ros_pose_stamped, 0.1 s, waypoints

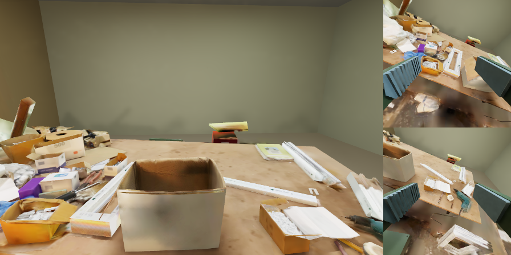R 261 -466 388, 93 1 -36, 12 -95 28, 86. L 419 472 391, 93 -1 -36, 11 -94 31, 86. Base. Head 0 13. Camera 119 0 524, 97 -1 -23, -1 -100 0
right_pose: {position: {x: 0.2606, y: -0.4657, z: 0.3875}, orientation: {x: 0.815, y: 0.131, z: 0.559, w: 0.081}}
right_gripper: {position: 0.0860}
left_pose: {position: {x: 0.4192, y: 0.4720, z: 0.3907}, orientation: {x: 0.813, y: 0.136, z: 0.558, w: 0.097}}
left_gripper: {position: 0.0858}
base: {forward: 0.0000, left: 0.0000, turn_left: 0.000}
head: {pan: 0.000, tilt: 0.233}

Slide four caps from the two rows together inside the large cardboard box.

right_pose: {position: {x: 0.2603, y: -0.4657, z: 0.3880}, orientation: {x: 0.815, y: 0.130, z: 0.558, w: 0.082}}
left_pose: {position: {x: 0.4192, y: 0.4721, z: 0.3905}, orientation: {x: 0.813, y: 0.137, z: 0.558, w: 0.099}}
base: {forward: 0.0098, left: 0.0039, turn_left: 0.003}
